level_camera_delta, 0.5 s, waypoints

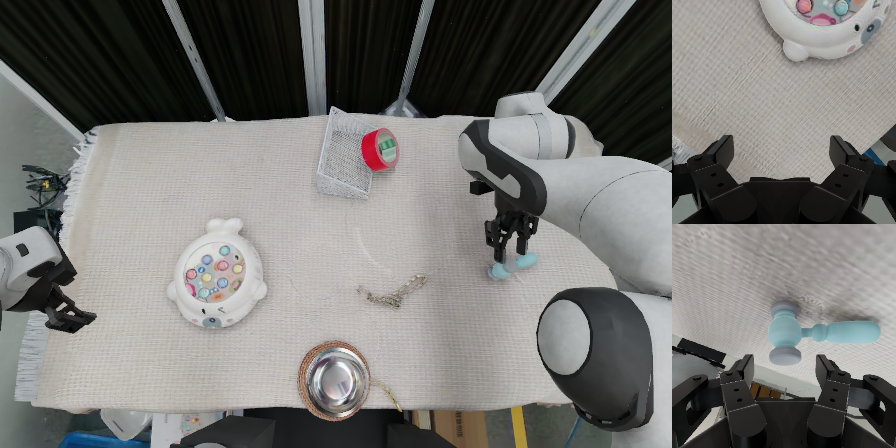R 381 771 226, 12 66 -74, 90 24 37, 56. L -477 666 107, 3 100 0, 66 -2 -75, 84. Camera 859, -1 93 36, 100 1 0

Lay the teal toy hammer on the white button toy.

R504517480501500500460 L500500500500500500500
